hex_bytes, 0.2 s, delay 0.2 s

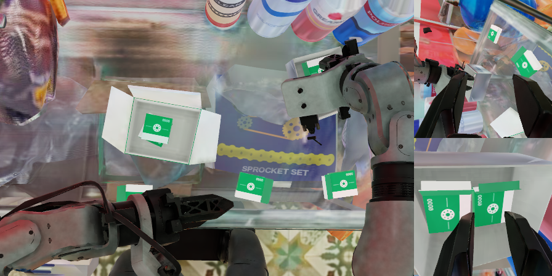R 209 667 100, -6 97 25, -26 -26 93, 26. L 39 575 -82, 90 43 6, -39 86 -32, 43. Camera 699, 5 100 1, 100 -5 0

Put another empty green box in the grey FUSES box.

82678C7D281B8107FA7B98008008008008008007BE
